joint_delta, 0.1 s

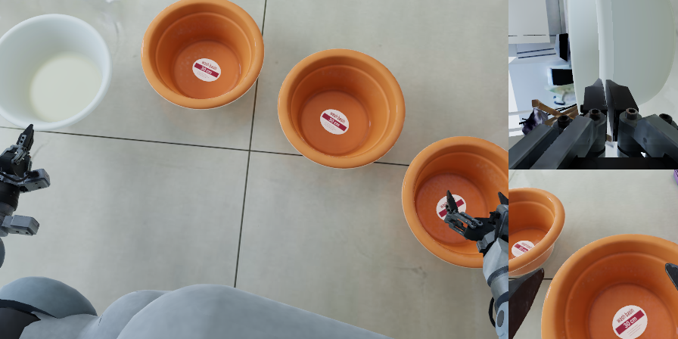R joints -94 58 40 106 26 -19 -17, 430 -323 246, 80 24 -55, 27 -96 -2, 101. L joints 94 -56 -43 -55 58 -23 -40, 302 616 155, 96 15 -22, -22 -4 -98, 3. Camera 114 31 1196, 23 7 -97, 30 -95 0

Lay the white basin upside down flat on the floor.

L540509482439477510521497
